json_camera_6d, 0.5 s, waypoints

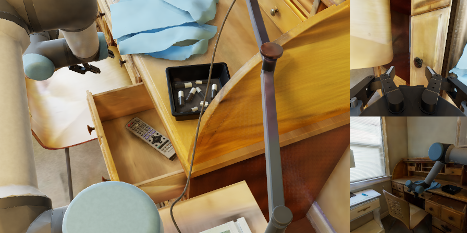R -229 -174 1296, 64 26 72, 68 -62 -38, 64. Camera 854, 0 -61 -79
{"arm": {"position": [-0.229, -0.174, 1.296], "rotation": [-0.349, -0.737, 0.578, 0.681, -0.624, -0.384], "gripper": 0.064}}

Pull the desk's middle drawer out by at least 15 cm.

{"arm": {"position": [-0.202, -0.169, 1.320], "rotation": [-0.348, -0.738, 0.578, 0.682, -0.622, -0.385], "gripper": 0.064}}
